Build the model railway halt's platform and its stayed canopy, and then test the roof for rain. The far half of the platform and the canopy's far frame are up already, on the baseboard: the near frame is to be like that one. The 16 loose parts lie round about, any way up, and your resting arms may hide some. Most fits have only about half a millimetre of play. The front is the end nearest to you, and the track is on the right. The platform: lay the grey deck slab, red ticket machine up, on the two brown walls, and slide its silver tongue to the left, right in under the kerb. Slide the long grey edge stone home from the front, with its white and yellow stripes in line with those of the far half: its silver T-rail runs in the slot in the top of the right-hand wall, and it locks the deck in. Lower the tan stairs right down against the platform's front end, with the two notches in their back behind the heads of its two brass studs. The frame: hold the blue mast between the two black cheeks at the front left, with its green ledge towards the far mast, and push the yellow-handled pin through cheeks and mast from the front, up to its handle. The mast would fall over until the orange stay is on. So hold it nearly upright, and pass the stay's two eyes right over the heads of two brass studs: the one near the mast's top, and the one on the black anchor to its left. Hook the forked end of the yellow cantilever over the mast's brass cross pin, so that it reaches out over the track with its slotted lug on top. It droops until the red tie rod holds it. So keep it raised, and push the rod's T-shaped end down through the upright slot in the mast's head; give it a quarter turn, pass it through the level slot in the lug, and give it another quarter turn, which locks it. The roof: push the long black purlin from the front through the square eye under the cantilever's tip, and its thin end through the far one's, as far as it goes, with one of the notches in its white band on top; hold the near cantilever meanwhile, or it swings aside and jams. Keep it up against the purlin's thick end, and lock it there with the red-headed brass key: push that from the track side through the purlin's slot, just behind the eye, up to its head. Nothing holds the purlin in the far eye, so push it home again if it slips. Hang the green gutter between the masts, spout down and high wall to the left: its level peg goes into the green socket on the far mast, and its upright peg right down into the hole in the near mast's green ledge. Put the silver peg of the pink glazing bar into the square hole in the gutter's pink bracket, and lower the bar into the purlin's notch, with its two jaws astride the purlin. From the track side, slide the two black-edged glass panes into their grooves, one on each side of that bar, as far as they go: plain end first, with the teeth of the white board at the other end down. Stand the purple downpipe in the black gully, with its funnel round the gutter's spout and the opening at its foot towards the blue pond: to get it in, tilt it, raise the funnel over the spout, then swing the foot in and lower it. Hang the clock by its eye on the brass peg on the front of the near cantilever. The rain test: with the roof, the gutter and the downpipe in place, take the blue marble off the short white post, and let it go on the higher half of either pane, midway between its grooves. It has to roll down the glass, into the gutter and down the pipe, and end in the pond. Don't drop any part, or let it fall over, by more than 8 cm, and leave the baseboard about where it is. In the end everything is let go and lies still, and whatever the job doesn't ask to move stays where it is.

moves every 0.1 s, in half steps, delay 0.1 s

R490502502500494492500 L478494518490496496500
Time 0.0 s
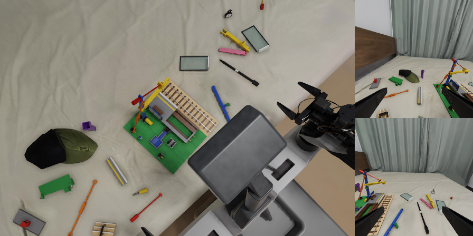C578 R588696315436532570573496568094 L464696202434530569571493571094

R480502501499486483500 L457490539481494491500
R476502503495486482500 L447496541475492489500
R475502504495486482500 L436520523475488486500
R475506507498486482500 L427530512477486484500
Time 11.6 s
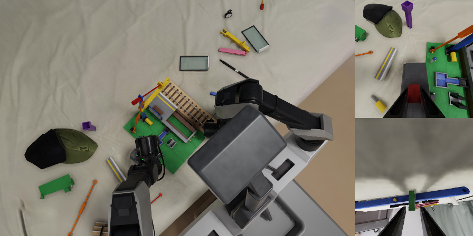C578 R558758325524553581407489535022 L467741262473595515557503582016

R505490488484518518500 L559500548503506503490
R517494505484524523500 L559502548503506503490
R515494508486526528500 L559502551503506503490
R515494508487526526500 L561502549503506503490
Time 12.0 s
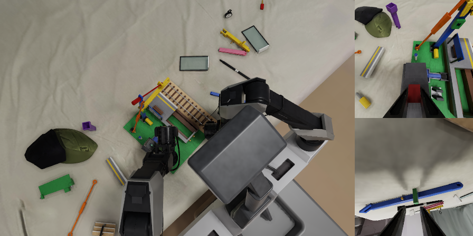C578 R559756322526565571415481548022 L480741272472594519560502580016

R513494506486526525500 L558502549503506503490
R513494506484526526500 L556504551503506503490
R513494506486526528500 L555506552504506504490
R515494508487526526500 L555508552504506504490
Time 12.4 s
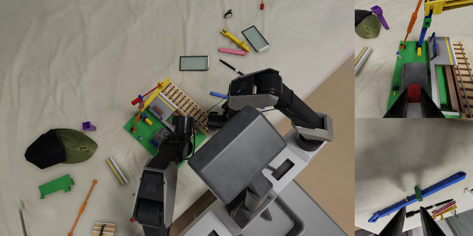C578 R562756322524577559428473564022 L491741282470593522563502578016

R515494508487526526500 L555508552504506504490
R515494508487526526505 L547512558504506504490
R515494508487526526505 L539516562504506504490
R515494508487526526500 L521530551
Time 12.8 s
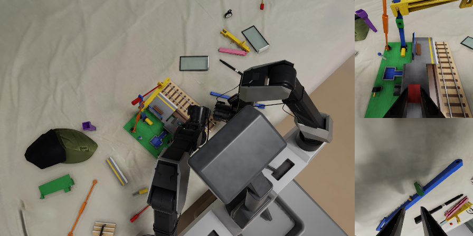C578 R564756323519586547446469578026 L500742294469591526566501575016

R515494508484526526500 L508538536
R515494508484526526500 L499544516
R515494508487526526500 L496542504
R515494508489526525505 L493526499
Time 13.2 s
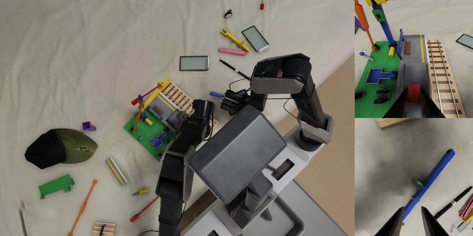C578 R566755323510593535465471589026 L502749298468591527567501575016

R515496508486526525505 L491508498
R515496508487526526505 L492498503
R516494509489528525500 L492496506
R517494508486526525500 L492496503
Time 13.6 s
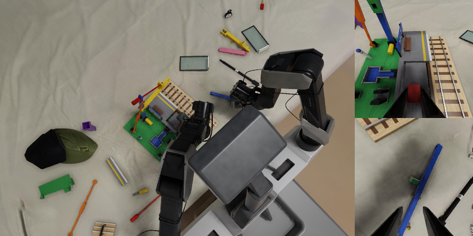C578 R569755323498597524486476596033 L502751297468591526567502574016

R516494509486526525500 L492498503
R519496509487528523500 L493498502
R516496509487526523500 L496498502
R517498508487526523500
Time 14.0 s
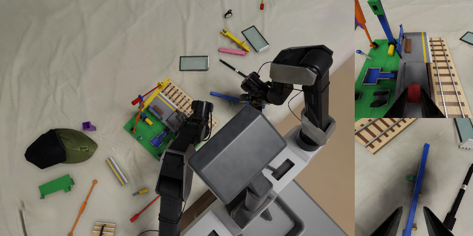C578 R571755324484598515506486599033 L501750298468591527566501575016

R519498506487528523500
R520498505484526523500
R520500505484526523500
R516502506492518512500
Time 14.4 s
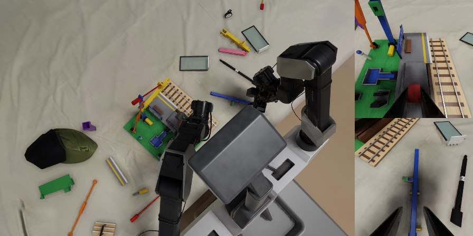C578 R573753325467594510524498597033 L501750298468591527566501575016

R513504501497508500500
hold
hold
hold
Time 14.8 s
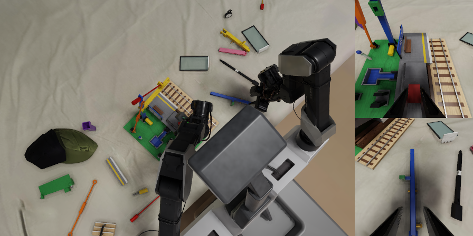C578 R574754325468594510527500596033 L501750298468591527566501575016

L500506500501502499490
L500510500
L499512501503500500490
L500512503
L499508504
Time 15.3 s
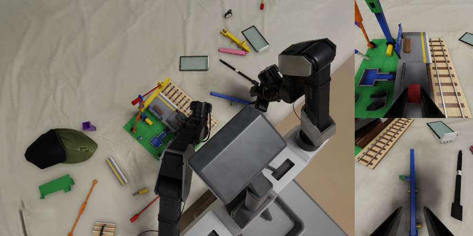C578 R574754325468594509527500596033 L501752299469591529567499574016

L496506504
L499508501506500505490
L503510500513500512490
L503512497509500511490
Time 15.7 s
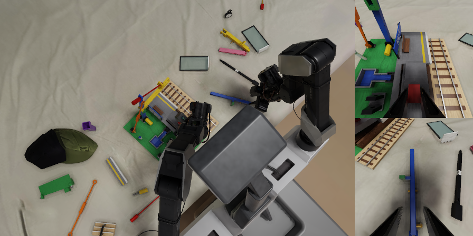C578 R574754325468594509527500596033 L501754299466588532567499574016

L503512497
L501512499
L500510497
L500506497
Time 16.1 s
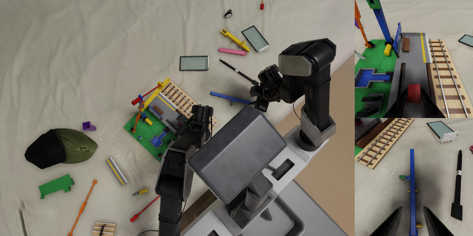C578 R574754325468594509527500596033 L501755299465587534567498574016

L499504499
L499506499
L499504499
L500504497
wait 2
L496500496
L491498492
L491498492
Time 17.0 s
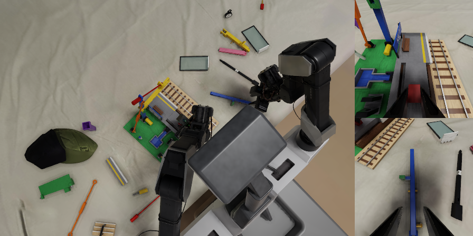C578 R574754325468594509527500596033 L501755299465587535567498574016

L490500491
L488500489
L491502489
L493502493
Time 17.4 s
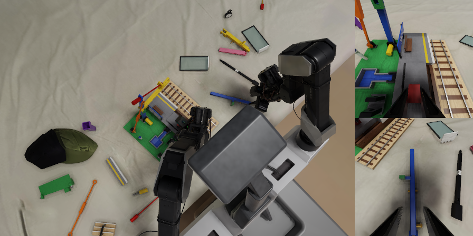C578 R574754325468594509527500596033 L500755298465587535567497574016

L493502493
L493502493
L493502493
L493502493
L494502495
L494502495
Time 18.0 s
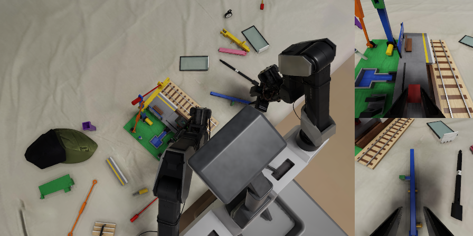C578 R574754325468594509527500596033 L499755297465587534567498574016

hold
hold
L500500500500498500514
L500500500500498500512
L500500500500500500509
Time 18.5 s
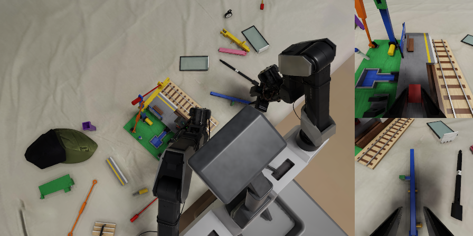C578 R574754325468594509527500596033 L498755296463587533567500575027

L506498505
L506498505
L507500504
L517474493
L529448483
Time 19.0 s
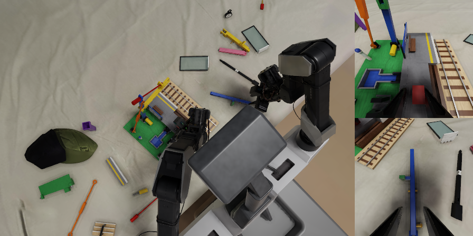C578 R574754325468594509527500596033 L498755296463587533566500575027

L505444467500504497500
L478456456498506496500
L464470457496504496500
L451478456496504496500
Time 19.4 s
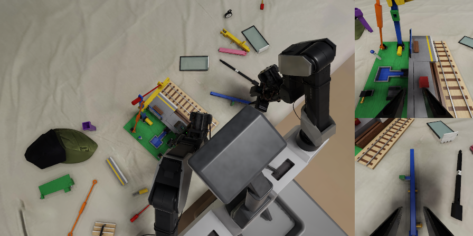C578 R574754325468594509527500596033 L497747287466589531568501573027

L450482457495504493500
L447484455494502495500
L447484457497502495505
L445488453497504495505
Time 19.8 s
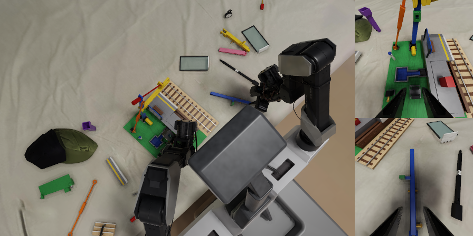C578 R574754325468594509527500596033 L488745279471591529571500571029

L445490453497504495500
L445492453495502493507
L445494453494502495507
L447496455496502496500
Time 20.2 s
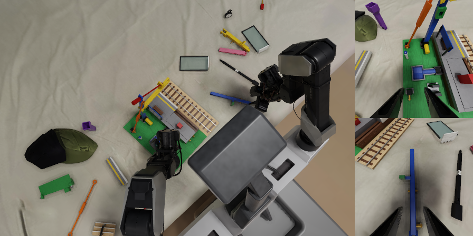C578 R574754325468594509527500596033 L479745270475593526573501568036

L447500455496504496507
L444502452494504495506
L447504455494502495500
L447506455496502496506
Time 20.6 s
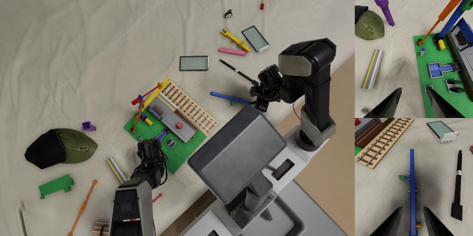C578 R574754325468594509527500596033 L469746261480595522576501565044

L445510451496502496506
L448510453494500495500
L448514453494500495500
L448516453494504495500
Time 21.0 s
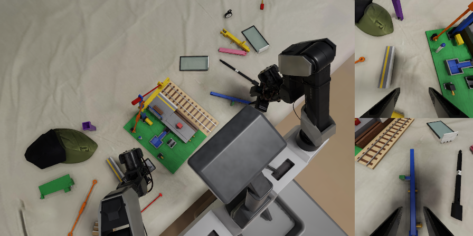C578 R574754325468594509527500596033 L458748251485597518578501562049

L451518453494502495500
L467510473
L475510477496500499500
L478512480
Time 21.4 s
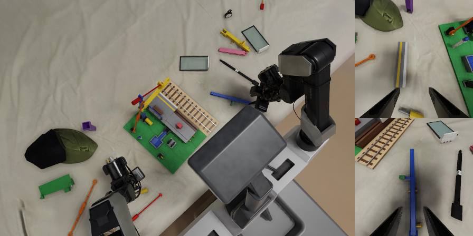C578 R574754325468594509527500596033 L451751244487598516580501561049

L478512480497500497500
L482512481
L486508485499502499500
L489508488
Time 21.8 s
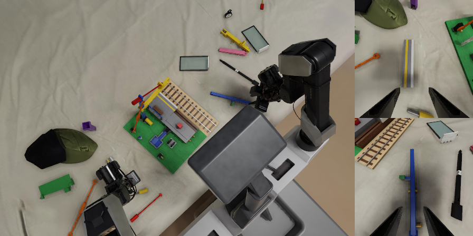C578 R574754325468594509527500596033 L447752240488598514580501560049

L490506491500502497500
L490506491
L490506491499500499500
L493506493
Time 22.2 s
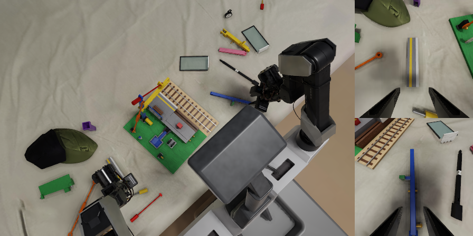C578 R574754325468594509527500596033 L445753239489598514580500560049

L497504497
hold
hold
hold
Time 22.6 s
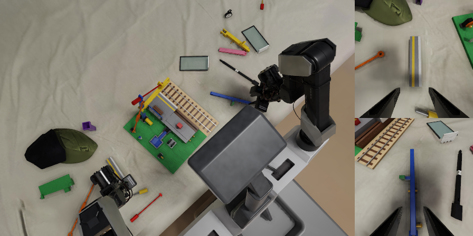C578 R574754325468594509527500596033 L445754238489599513580501560049

L500518506
L499532507
L502538504
L500532503
L499526504
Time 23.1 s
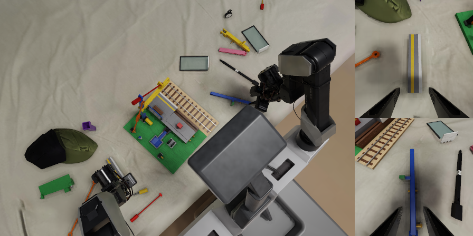C578 R574754325468594509527500596033 L444759239489598514580501560049

L499522504
L499516504
L500514503
L497514503
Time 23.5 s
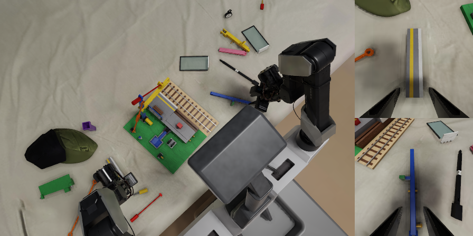C578 R574754325468594509527500596033 L444763239490599513580501560049

L497516503
L497514503
L500508503500502500460
L500502503500502500460
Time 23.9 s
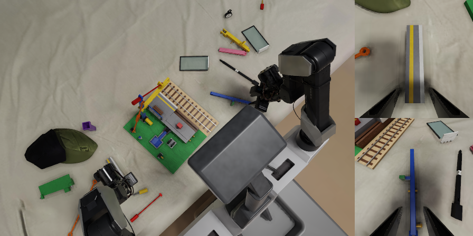C578 R574754325468594509527500596033 L444765239490599513581501559036

L500500503500502500465
L499500504500500500474
L499500504501500501474
L499500501501500501474
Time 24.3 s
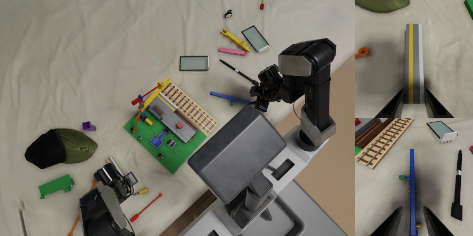C578 R574754325468594509527500596033 L443765240490599513581501559028

hold
hold
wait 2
L507466501
L514434505
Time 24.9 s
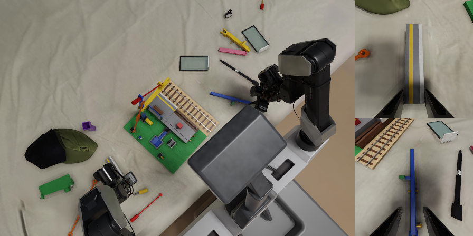C578 R574754325468594509527500596033 L444764239491599512581501559028

L535438521501498501490
L554460533504498501490
L570478530501500499490
L572482525
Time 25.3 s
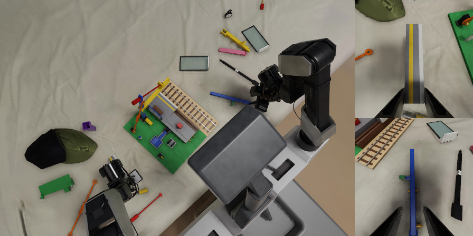C578 R574754325468594509527500596033 L453756242491599511578501562028

L572478527500500497490
L570476530
L570476530500502497490
L571472532501500499490
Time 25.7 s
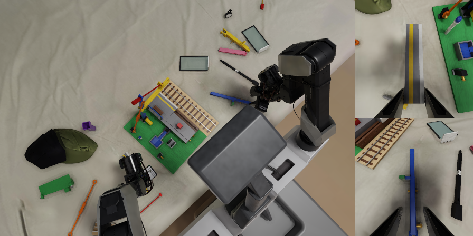C578 R574754325468594509527500596033 L466753246493599508577500564028

L568472529501500499490
L569474527501502499490
L571474529499500499490
L572476527
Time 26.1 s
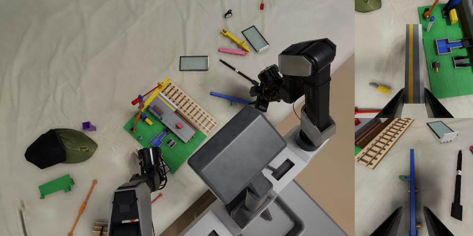C578 R574754325468594509527500596033 L478749249493600507575501566028

L572476527500500497490
L573478523
L571478526499500499490
L572480525
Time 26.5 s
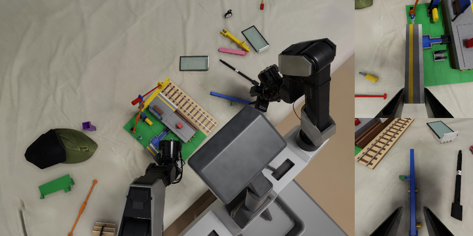C578 R574754325468594509527500596033 L492744254494600505573501568028

L575484527500500497490
L573486523498500496490
L575490524
L576494523499500499490
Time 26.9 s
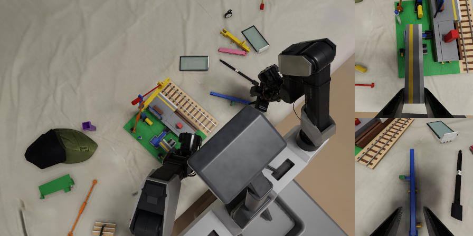C578 R574754325468594509527500596033 L504741258496600504572500570028

L576496523499500499490
L575504522497500497490
L576510520497498497490
L576514520
